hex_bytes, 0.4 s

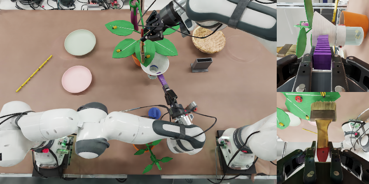R 15 592 474, -71 69 -10, 11 -3 -99, 30. L 137 856 340, -36 -5 93, -2 100 5, 23. Camera 1053, -1 94 35, 100 1 0

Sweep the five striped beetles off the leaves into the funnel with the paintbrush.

8F07FC70180880B7FDFFE8048088017FC806802FF3
